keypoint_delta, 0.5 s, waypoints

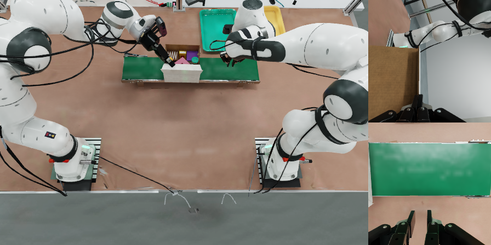R 245 907 624, 0 100 0, 100 0 1, 22. L -43 790 540, 68 20 -70, -3 -95 -30, 3. Camera 1124, 1 95 33, 100 -1 0

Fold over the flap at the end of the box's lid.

R500500500 L506535507497451498496444484
